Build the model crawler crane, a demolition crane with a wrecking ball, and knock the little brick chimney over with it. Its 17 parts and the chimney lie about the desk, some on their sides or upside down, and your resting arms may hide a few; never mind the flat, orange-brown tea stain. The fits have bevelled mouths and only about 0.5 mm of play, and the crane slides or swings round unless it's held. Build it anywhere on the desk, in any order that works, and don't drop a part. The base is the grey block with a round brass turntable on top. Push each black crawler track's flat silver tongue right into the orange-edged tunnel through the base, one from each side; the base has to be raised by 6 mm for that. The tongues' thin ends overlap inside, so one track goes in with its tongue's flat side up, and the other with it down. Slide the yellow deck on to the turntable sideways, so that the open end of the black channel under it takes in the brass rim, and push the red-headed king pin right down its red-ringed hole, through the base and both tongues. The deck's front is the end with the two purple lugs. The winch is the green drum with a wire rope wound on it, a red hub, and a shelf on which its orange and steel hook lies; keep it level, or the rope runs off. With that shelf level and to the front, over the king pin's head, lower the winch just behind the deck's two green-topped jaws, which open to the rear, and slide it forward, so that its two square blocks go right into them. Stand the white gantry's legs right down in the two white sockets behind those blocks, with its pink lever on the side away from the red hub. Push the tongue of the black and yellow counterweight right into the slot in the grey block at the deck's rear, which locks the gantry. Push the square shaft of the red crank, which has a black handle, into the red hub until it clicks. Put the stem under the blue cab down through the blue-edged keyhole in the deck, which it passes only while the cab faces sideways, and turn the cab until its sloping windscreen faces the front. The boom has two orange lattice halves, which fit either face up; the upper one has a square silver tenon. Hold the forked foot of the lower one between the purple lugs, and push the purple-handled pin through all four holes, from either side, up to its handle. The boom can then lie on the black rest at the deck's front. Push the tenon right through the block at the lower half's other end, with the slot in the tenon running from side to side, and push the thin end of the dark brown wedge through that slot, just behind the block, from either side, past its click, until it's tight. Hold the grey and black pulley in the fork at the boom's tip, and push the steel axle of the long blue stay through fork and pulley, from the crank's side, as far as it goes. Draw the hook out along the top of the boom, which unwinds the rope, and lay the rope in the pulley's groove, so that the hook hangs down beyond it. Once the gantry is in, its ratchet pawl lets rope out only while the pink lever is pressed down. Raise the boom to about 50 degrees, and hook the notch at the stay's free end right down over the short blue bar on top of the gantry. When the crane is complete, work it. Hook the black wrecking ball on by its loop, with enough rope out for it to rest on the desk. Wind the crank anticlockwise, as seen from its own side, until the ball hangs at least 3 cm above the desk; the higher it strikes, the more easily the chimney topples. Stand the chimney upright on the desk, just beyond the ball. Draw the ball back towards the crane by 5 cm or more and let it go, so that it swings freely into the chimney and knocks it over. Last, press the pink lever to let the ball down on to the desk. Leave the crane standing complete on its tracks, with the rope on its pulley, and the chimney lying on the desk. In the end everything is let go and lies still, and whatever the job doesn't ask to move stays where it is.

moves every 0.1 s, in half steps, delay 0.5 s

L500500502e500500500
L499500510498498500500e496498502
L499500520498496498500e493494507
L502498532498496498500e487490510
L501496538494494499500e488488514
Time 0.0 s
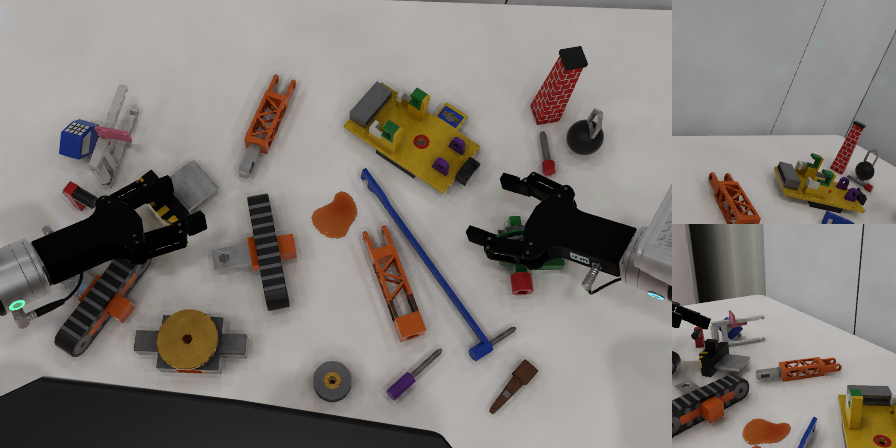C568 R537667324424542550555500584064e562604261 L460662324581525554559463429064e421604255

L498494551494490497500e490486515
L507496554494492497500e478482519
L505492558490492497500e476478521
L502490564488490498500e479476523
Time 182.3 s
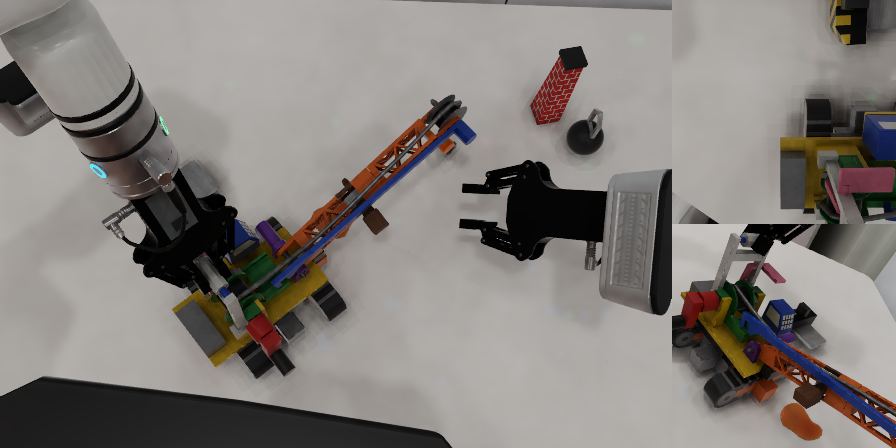C568 R530658320427560533505457590027e602570256 L471651299521594473577500564014e420576280

L500500500500500500512
L497484504500500500509
L491468507
L479458525513518490500
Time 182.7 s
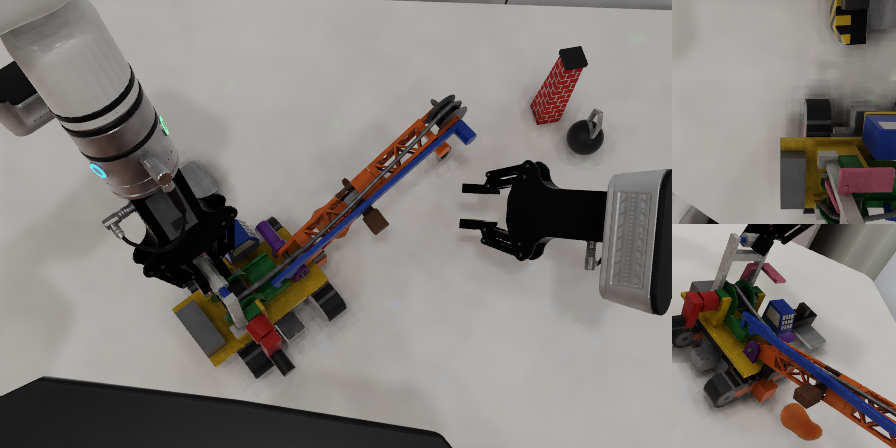C568 R530658320427560533505457590027e602570256 L471651299521594473577500564014e420576280

L469458538526534483500
L454492552548554478500
L449524561565572474500
L443546560570572479500e394526425
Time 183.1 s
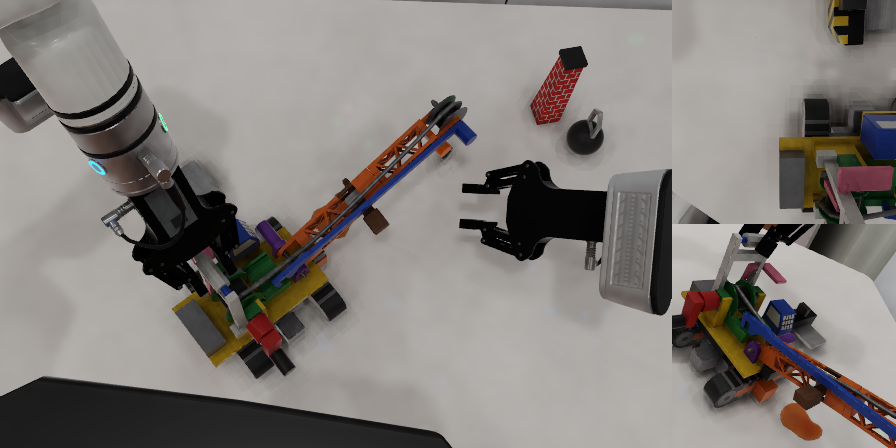C568 R530658320427560533505457590027e602570256 L470648300522594474577500564024e418575280

L441552560571570485500e405524415
L441554560574568493500
L443564558577566500500
L446580551578562508500
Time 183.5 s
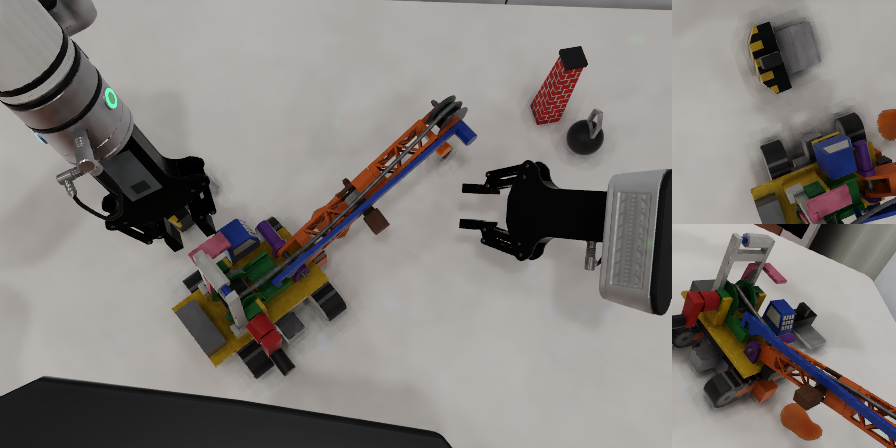C568 R530658320427560533505457590027e602570256 L466645309529595490592474529024e409575276

L457582546569550507500e491544429
L471562524541528505500e499526460
L486520514512504500500
L500502504
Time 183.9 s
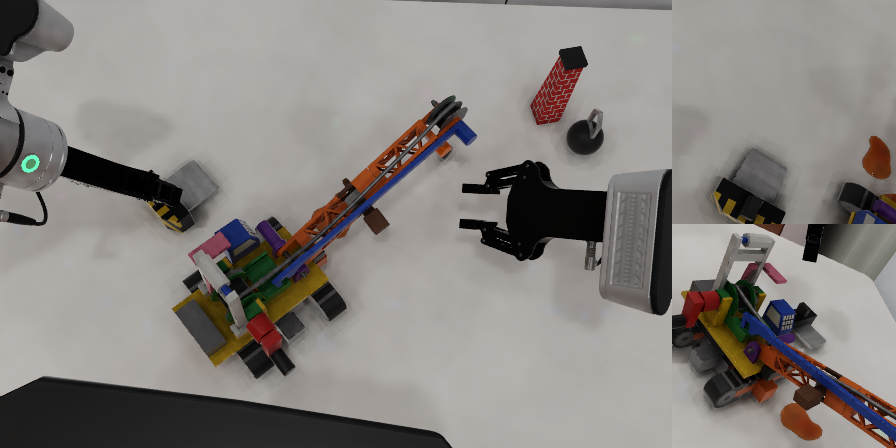C568 R530658320427560533505457590027e602570256 L454657324543587526582475449024e392583258

hold
hold
hold
hold
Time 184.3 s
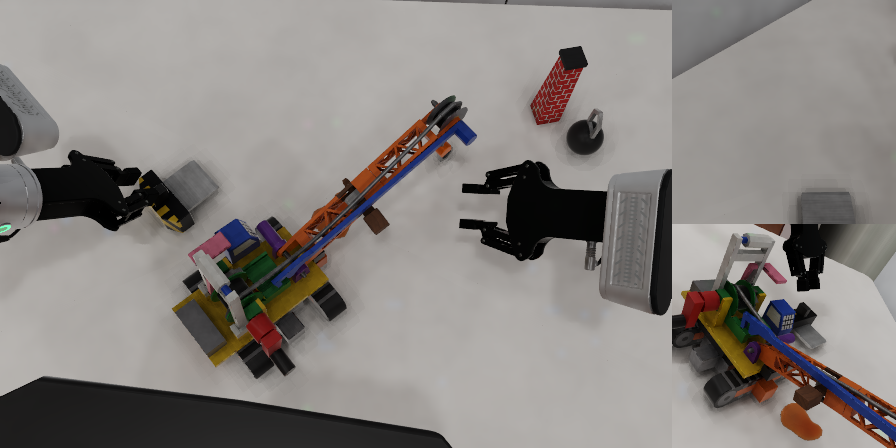C568 R530658320427560533505457590027e602570256 L447668331547577543567501426024e390589248

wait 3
L504514503
L509526507
L511528507
L511522507
L509516505
L506512503
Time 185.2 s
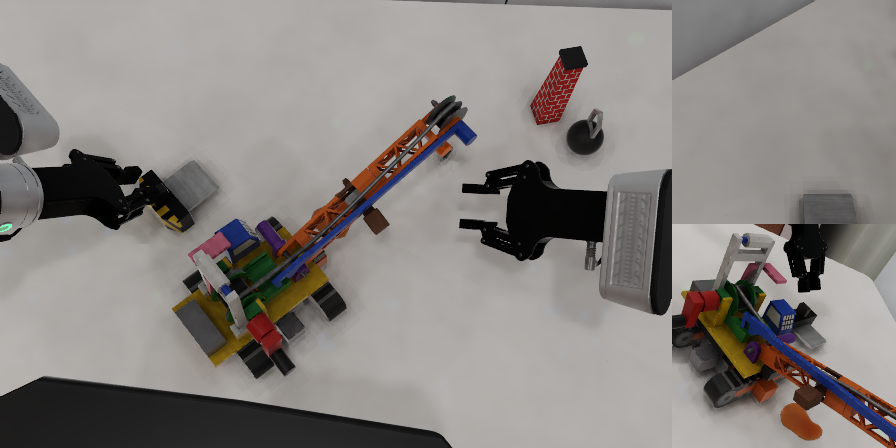C568 R530658320427560533505457590027e602570256 L447669331547577543567501425024e391590248

L506512503
L504512503
L507510505
L505512505
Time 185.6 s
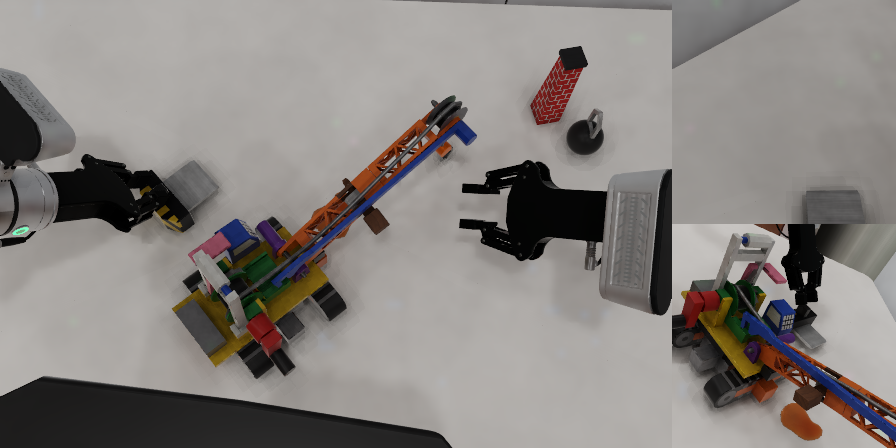C568 R530658320427560533505457590027e602570256 L449674333547577543567500425024e394592249

L504506503
L502500502502498498476
L500498502502498498476
L500500500500500500487
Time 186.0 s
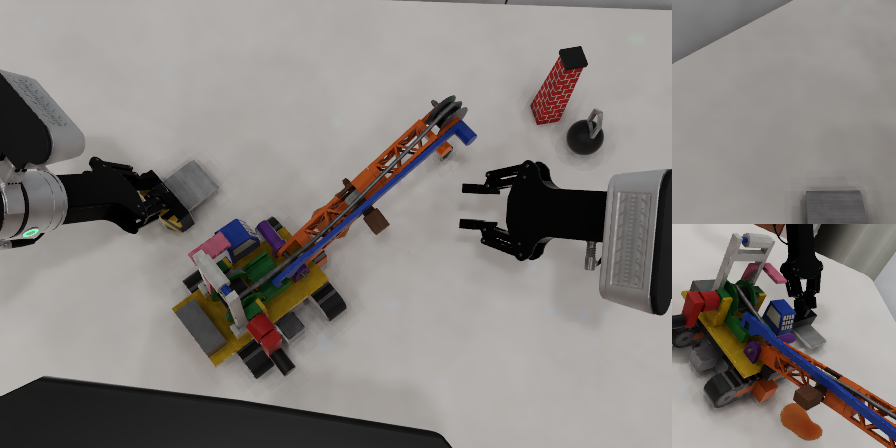C568 R530658320427560533505457590027e602570256 L450677333547577542567500425024e395593250

L500500500500500500489
L500500500500500500489
L500500500500500500489
hold
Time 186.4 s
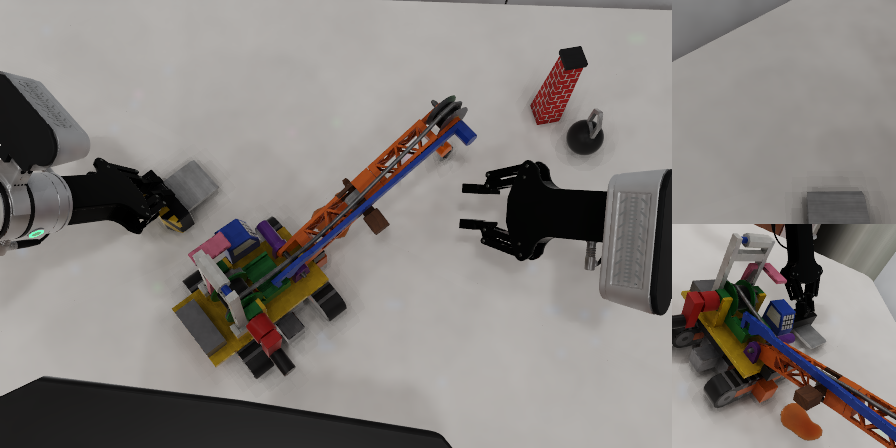C568 R530658320427560533505457590027e602570256 L450678334547577543567500426012e396594250

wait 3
L500474500
L500450500
L496412499
L491388491
L489380475504504503490e433414494
L485386462502502504490e432404488
L484400436501502506490
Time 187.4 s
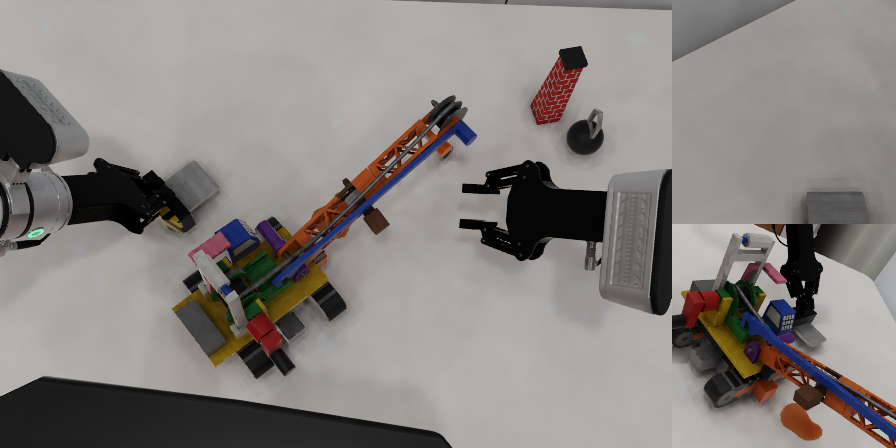C568 R530658320427560533505457590027e602570256 L451673333548577543567499426012e393591250

L484414419503504506490
L485452393501504506490
L484470385e460428424
L487496377496508499490e468424423
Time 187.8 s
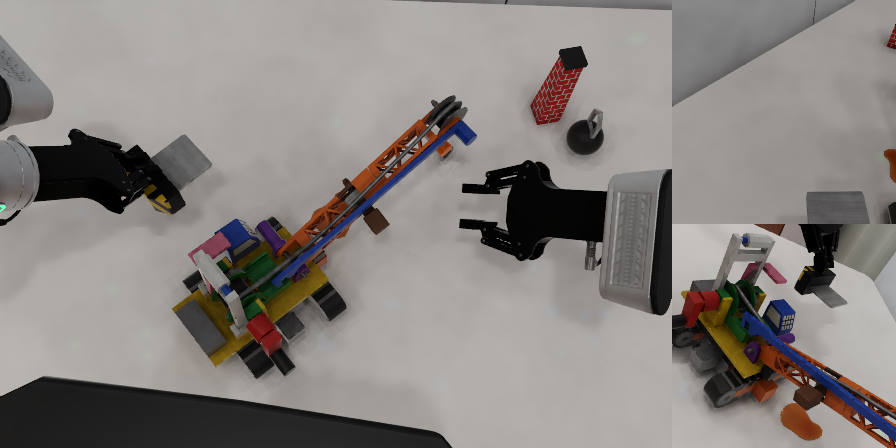C568 R530658320427560533505457590027e602570256 L452651327549577542567497426012e383579247

L485506383495514495490
L486548401495504495490
L491580414
L497602446502494504490e517568445
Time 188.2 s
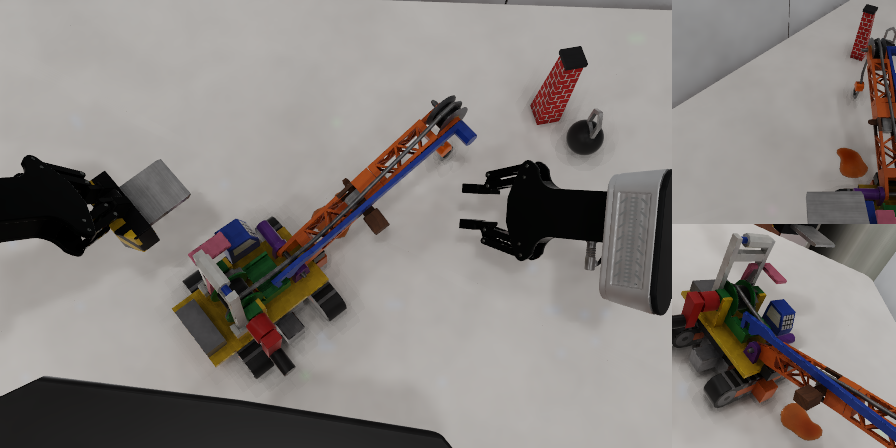C568 R530658320427560533505457590027e602570256 L452638306549577541566498425012e374566236

L501610474505490507490e532592454
L512578499505496507490
L523548507
L517518510
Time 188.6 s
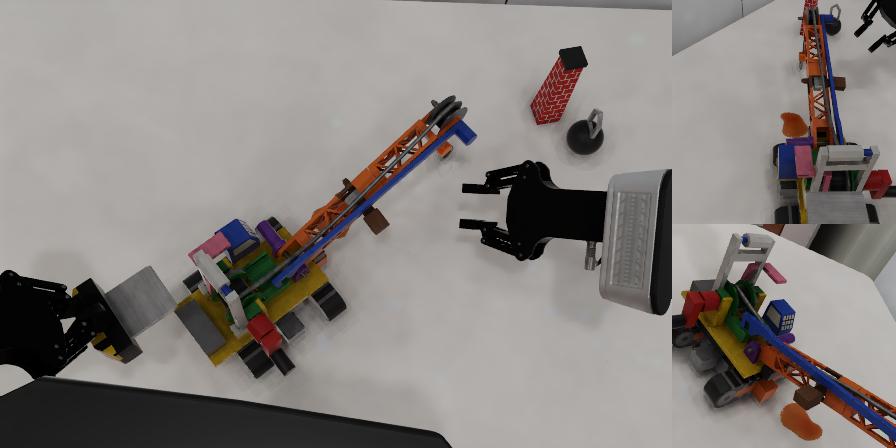C568 R530658320427560533505457590027e602570256 L449647285553577536560496420012e372563221

L507506505
L502500504
hold
hold
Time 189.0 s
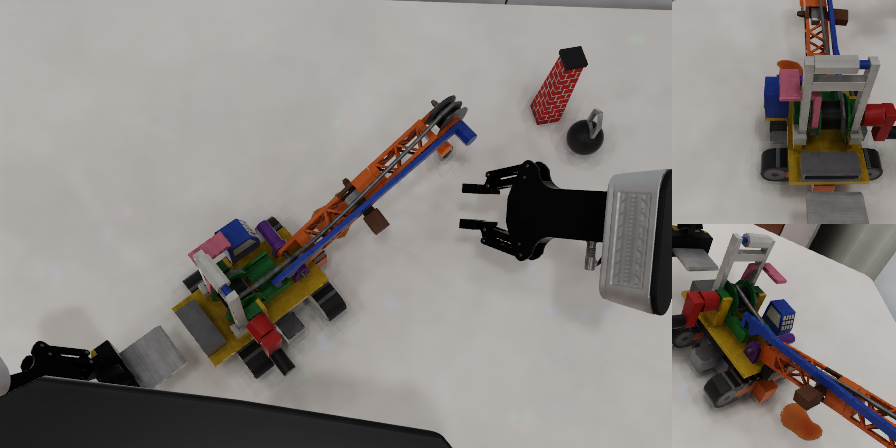C568 R530658320427560533505457590027e602570256 L450664282547579539564500423012e376575214

hold
L504498503
L509498507498500498490
L511498509
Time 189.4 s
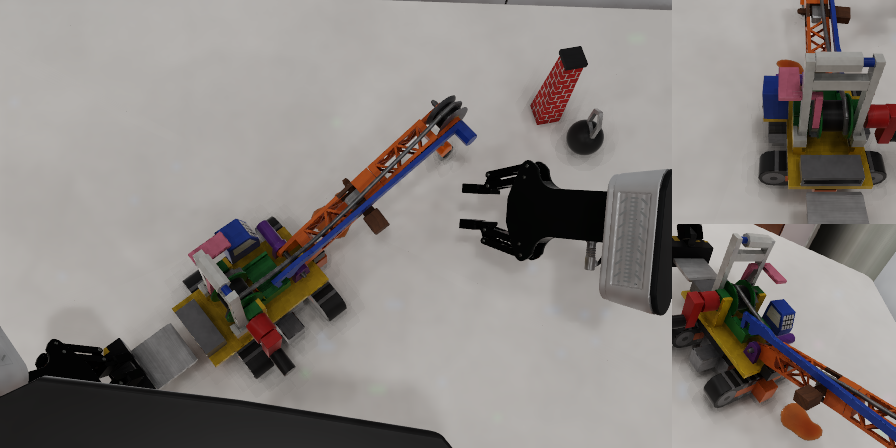C568 R530658320427560533505457590027e602570256 L451665282547579539564500423012e377578215

L509498511
L509500509
L509500511
L509498509
L509500509
L511500509
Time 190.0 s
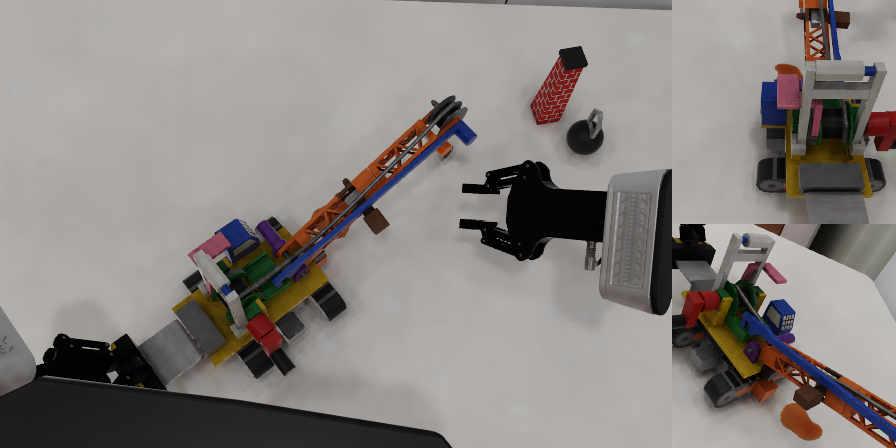C568 R530658320427560533505457590027e602570256 L453665284548579538564498423012e377579217

L511500509
L511498509
L511498509
L511498509
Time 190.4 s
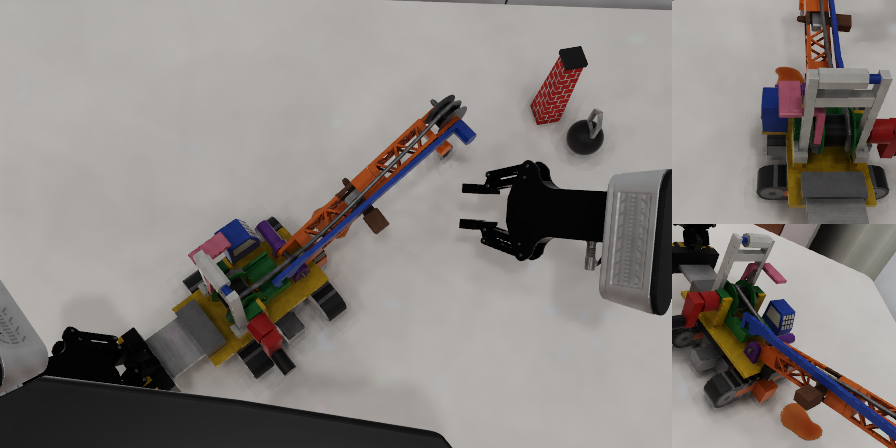C568 R530658320427560533505457590027e602570256 L454665285548579538564499423012e378581218

L511500511
L511500511
L511498509
L511498509
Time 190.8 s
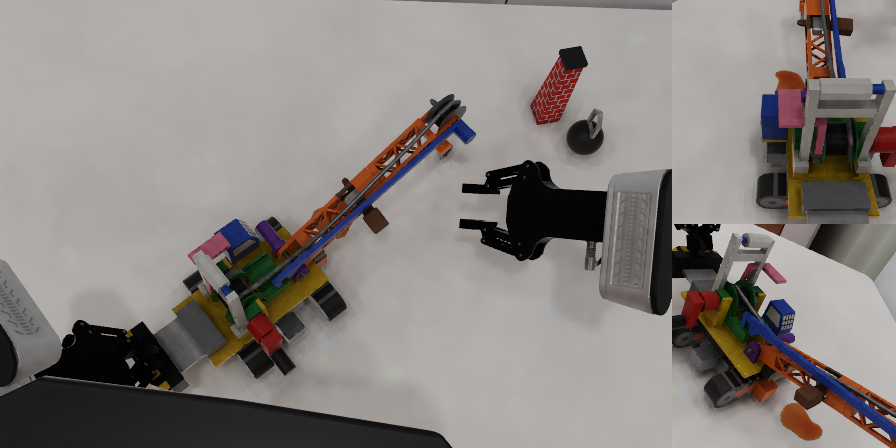C568 R530658320427560533505457590027e602570256 L456665287548579538564499423012e380584219

L511500511
L511500511
L511500509
L509498509
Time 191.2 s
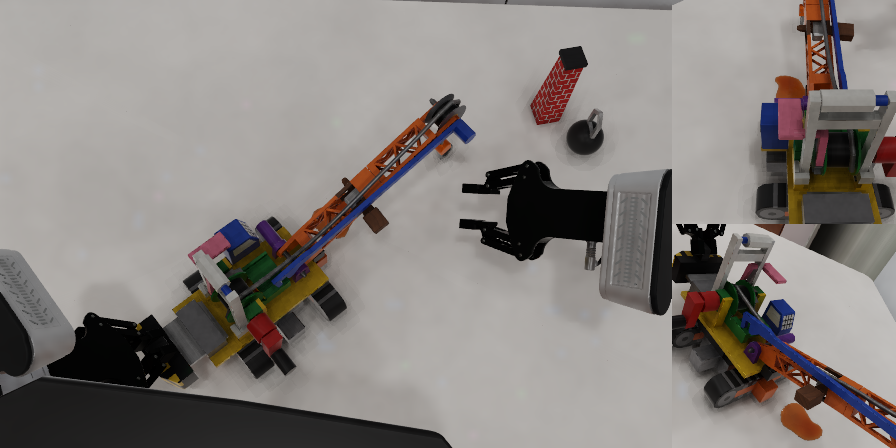C568 R530658320427560533505457590027e602570256 L458665288548579538564499423012e381586221

L507498507
L507500507
L509500507
L507498505
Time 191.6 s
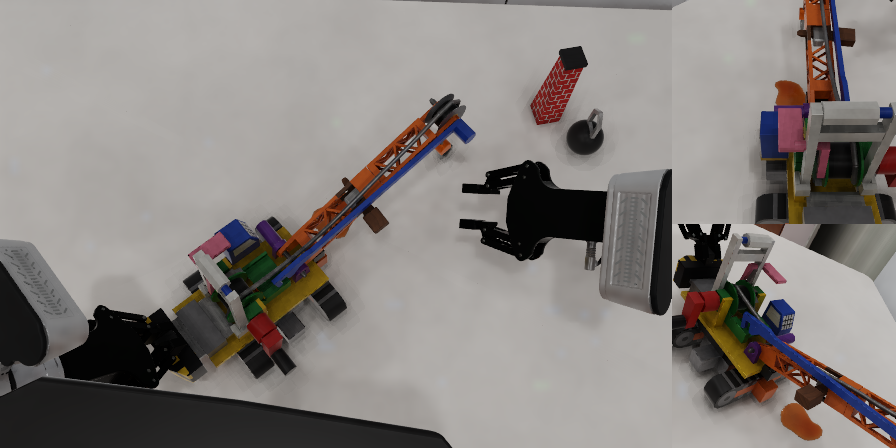C568 R530658320427560533505457590027e602570256 L460665290548579538564499423012e382587223

L500500500
L500500500
hold
hold
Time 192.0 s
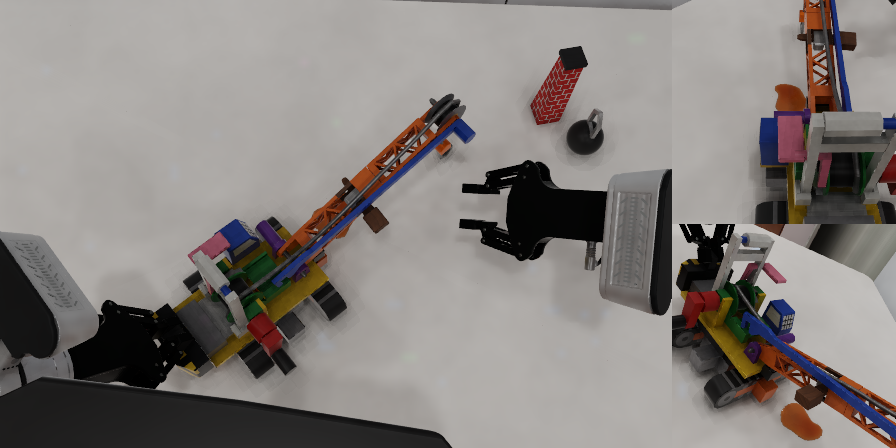C568 R530658320427560533505457590027e602570256 L462665291548579538564499423012e383589224

hold
R506496513480528521500
R512490529463554541500
R514490531454560550500
